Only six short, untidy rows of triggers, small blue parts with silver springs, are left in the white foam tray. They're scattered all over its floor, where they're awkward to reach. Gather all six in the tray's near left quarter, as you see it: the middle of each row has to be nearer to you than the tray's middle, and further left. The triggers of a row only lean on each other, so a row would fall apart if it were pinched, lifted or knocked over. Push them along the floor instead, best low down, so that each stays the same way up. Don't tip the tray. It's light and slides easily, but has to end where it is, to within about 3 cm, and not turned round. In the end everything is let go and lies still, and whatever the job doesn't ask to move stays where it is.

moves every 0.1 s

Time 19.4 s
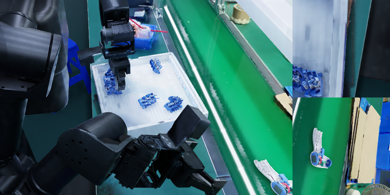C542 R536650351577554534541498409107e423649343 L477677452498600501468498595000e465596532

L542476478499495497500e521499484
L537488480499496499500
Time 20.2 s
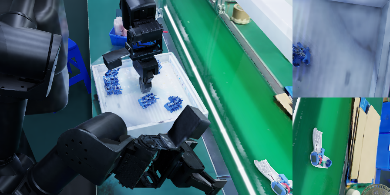C542 R536650351577554534541498409107e423649343 L497672442499600501459499591000e477596522

L510501495500499500500
L508501495
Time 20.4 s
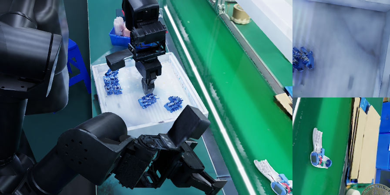C542 R536650351577554534541498409107e423649343 L499672441499600501459499591000e478596521

L507501496499499500500
L507501496
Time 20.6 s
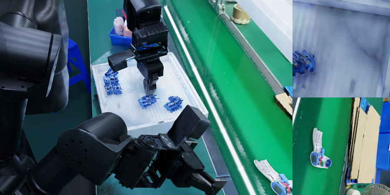C542 R536650351577554534541498409107e423649343 L500673440499600500458499591000e478596520

L507501496500499500500
L507501496
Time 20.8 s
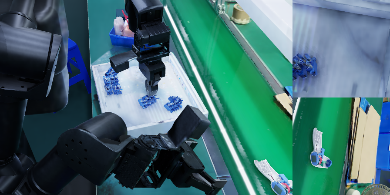C542 R536650351577554534541498409107e423649343 L502673439499600500457499590000e479596519

L504501498
hold
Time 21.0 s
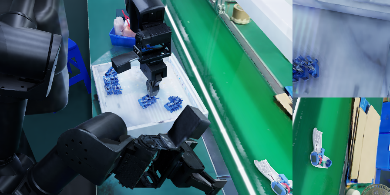C542 R536650351577554534541498409107e423649343 L503673439499600500457499590000e479596518

hold
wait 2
L501513499500498499500
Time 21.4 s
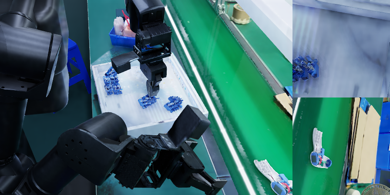C542 R536650351577554534541498409107e423649343 L503674439500600500457500590000e479597518

L502526498500497499500
L498533500
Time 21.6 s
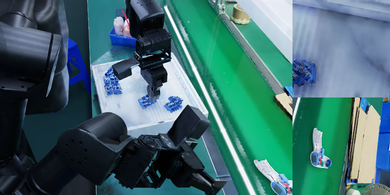C542 R536650351577554534541498409107e423649343 L504679438501600500455500589000e479599517

L498533501
L498528502
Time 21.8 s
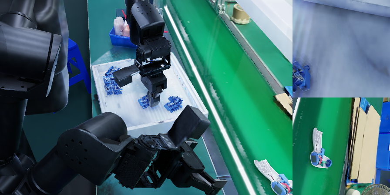C542 R536650351577554534541498409107e423649343 L504686438500600500455500589000e479602516

L497524503
L495513507
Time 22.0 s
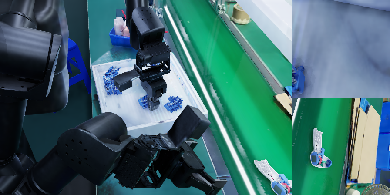C542 R536650351577554534541498409107e423649343 L503689439500600500455500589000e479603515

L492505512
L488500519
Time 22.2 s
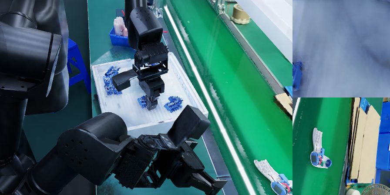C542 R536650351577554534541498409107e423649343 L501690442500600500455500589000e477603518

L485500524
L484500528
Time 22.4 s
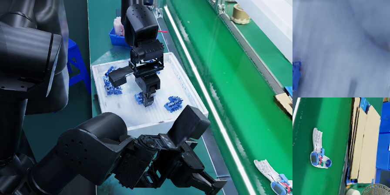C542 R536650351577554534541498409107e423649343 L498690446500600500455500589000e474602522

L485500529
L485500530
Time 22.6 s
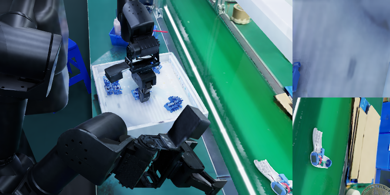C542 R536650351577554534541498409107e423649343 L495690452500600500455500589000e469601527

L485499530e472495524
L485499530e471495523
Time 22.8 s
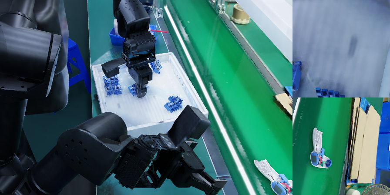C542 R536650351577554534541498409107e423649343 L492690458500600500455500589000e464600531

L484500530
L486500527
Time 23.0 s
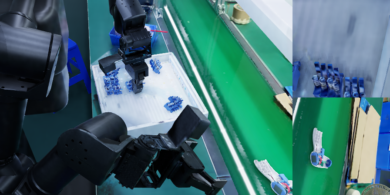C542 R536650351577554534541498409107e423649343 L489690463500600500455500589000e460599535

L488500525
L492500519
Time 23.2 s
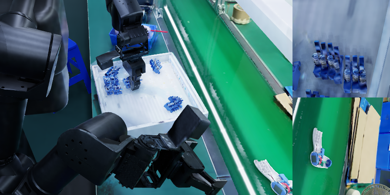C542 R536650351577554534541498409107e423649343 L486690468500600500455500589000e455597538

L494499514
L499495504
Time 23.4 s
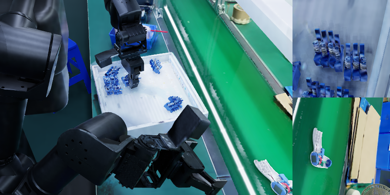C542 R536650351577554534541498409107e423649343 L485690470500600500455500589000e453596539

L502492497
L507480491500499500500
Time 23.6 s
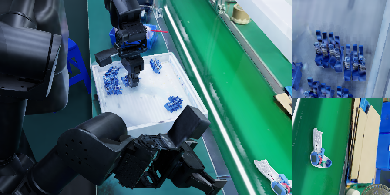C542 R536650351577554534541498409107e423649343 L486688470499600501454499589000e453595539

L511470488
L524467480499496498500
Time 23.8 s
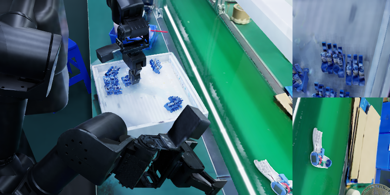C542 R536650351577554534541498409107e423649343 L488682467499600500453499588000e456594538

L532469475500494498500
L533477474500495499500
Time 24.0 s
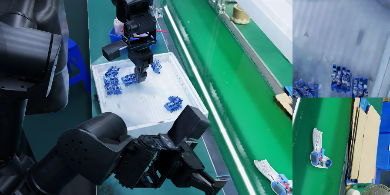C542 R536650351577554534541498409107e423649343 L493677463499600501450499586000e460594536

L532485476500496499500e525506482
L528490480500496499500e521508483
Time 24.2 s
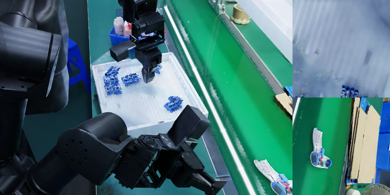C542 R536650351577554534541498409107e423649343 L499674458499600501447499585000e465594532

L526493478499495499500
L528495478500495499500
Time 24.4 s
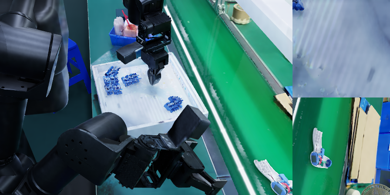C542 R536650351577554534541498409107e423649343 L505673454500600500444500583000e469596529

L527496479500496500500
L527498479500496500500
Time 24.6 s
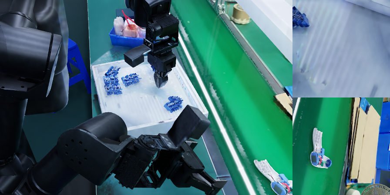C542 R536650351577554534541498409107e423649343 L511672448500600500441500581000e475597523

L528499479500495500500
L525499480500496500500
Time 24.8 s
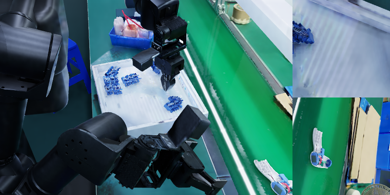C542 R536650351577554534541498409107e423649343 L516672445500600500439500579000e478597519

L516500488
L513501491500498500500
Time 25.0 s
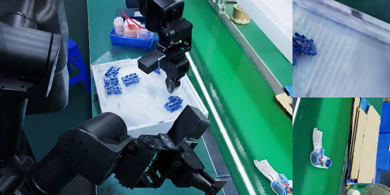C542 R536650351577554534541498409107e423649343 L520672441500600500438500578000e481598515

L513502491500497500500
L512501490
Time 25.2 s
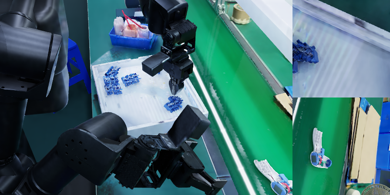C542 R536650351577554534541498409107e423649343 L522672440500600500436500577000e482598513

L509501492500498500500
L508501494
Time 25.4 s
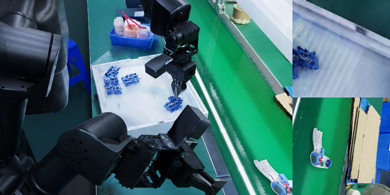C542 R536650351577554534541498409107e423649343 L524672438500600500435500576000e484599511

L507501495
L506501495500499500500
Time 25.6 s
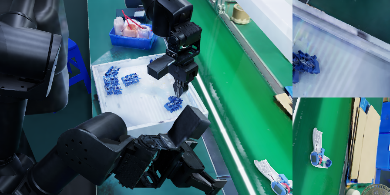C542 R536650351577554534541498409107e423649343 L526673437500600500435500576000e485599510

L506501495
L506501496500498500500
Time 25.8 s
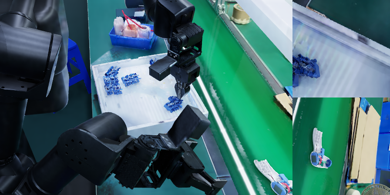C542 R536650351577554534541498409107e423649343 L527673436500600500434500575000e485599508

L505500496
L502500498
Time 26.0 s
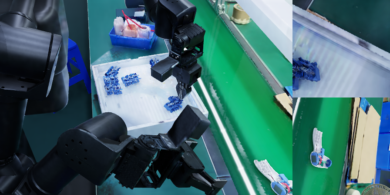C542 R536650351577554534541498409107e423649343 L528673435500600500434500575000e486599508

hold
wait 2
L500513501
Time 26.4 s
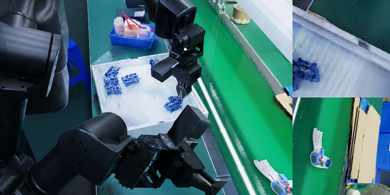C542 R536650351577554534541498409107e423649343 L528673435500600500434500575000e486599507

L500526501
L498533501
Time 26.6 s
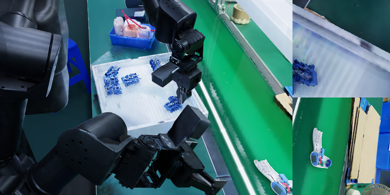C542 R536650351577554534541498409107e423649343 L528679435500600499433501575000e485602506

L498533500
L498528501
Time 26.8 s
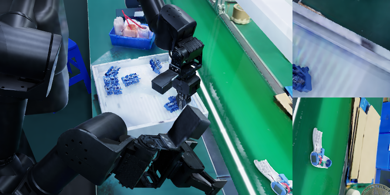C542 R536650351577554534541498409107e423649343 L528684435500600499433501574000e485604505

L497524502
L496513507501495500500
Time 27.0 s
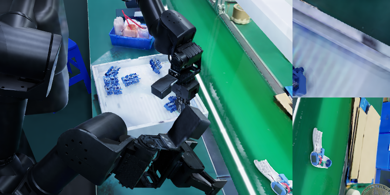C542 R536650351577554534541498409107e423649343 L528689435500600500433500574000e485606504

L494505512501490500500
L488501518500487500500
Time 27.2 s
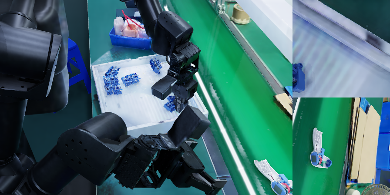C542 R536650351577554534541498409107e423649343 L526690439500600500426500567000e483607507

L482500522500486500500
L477500522500489500500
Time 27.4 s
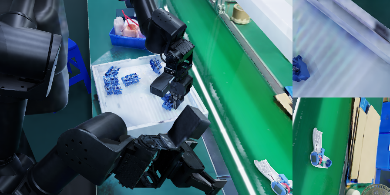C542 R536650351577554534541498409107e423649343 L524690442500600500421500561000e481608510

L475500520500493501500
L474501520500495501500
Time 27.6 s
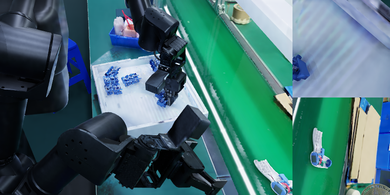C542 R536650351577554534541498409107e423649343 L519690446500600500417500556000e478608514

L473501520500496500500
L471501519500497500500
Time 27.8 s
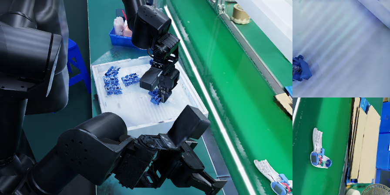C542 R536650351577554534541498409107e423649343 L514690450500600500416500554000e474608518

L471501518500497500500
L472501518e478503519
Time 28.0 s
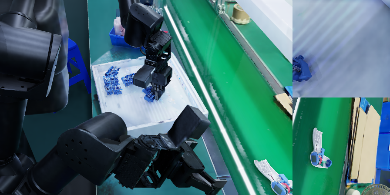C542 R536650351577554534541498409107e423649343 L507690455501600500414500552000e469608523

L471501517500498501500
L472501515
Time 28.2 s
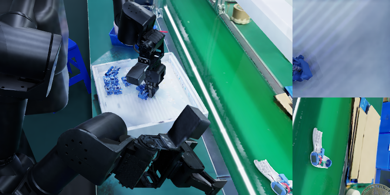C542 R536650351577554534541498409107e423649343 L503690457500600500414500550000e466609526

L476500514
L482500511
